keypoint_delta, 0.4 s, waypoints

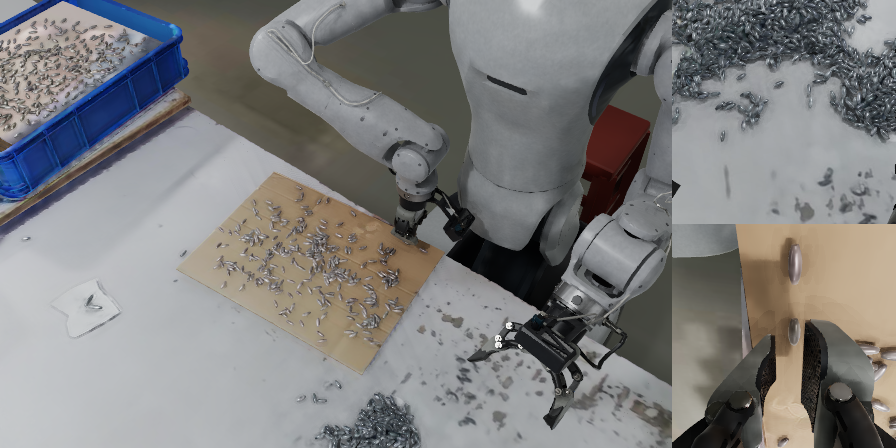R 168 1051 902, 1 100 1, -53 2 -84, 14. L 247 822 417, -58 60 -55, -68 1 73, 121. Camera 1069, 1 75 67, 100 -1 0

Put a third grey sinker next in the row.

R475473495489501498510500499
